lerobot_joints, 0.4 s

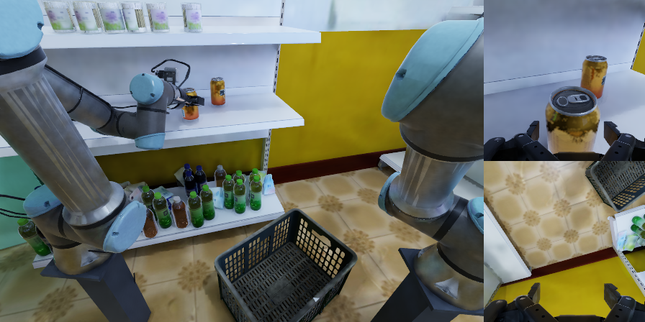R joints 45 -127 111 -96 -70 -41, 375 -547 929, 49 0 -87, 1 100 1, 88. L joints -102 -83 -144 20 98 -183, 469 290 785, 90 -5 -44, -6 -100 0, 88. Camera -347 15 1086, 82 7 -57, 9 -100 0
{"right_j1.pos": 44.7, "right_j2.pos": -126.8, "right_j3.pos": 110.8, "right_j4.pos": -95.6, "right_j5.pos": -70.1, "right_j6.pos": -40.5, "right_grip.pos": 100, "left_j1.pos": -101.6, "left_j2.pos": -82.7, "left_j3.pos": -143.7, "left_j4.pos": 20.2, "left_j5.pos": 97.5, "left_j6.pos": -183.4, "left_grip.pos": 100}

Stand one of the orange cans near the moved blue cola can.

{"right_j1.pos": 44.7, "right_j2.pos": -126.8, "right_j3.pos": 110.8, "right_j4.pos": -95.6, "right_j5.pos": -70.1, "right_j6.pos": -40.5, "right_grip.pos": 100, "left_j1.pos": -101.4, "left_j2.pos": -83.5, "left_j3.pos": -143.2, "left_j4.pos": 20.7, "left_j5.pos": 97.4, "left_j6.pos": -183.3, "left_grip.pos": 100}
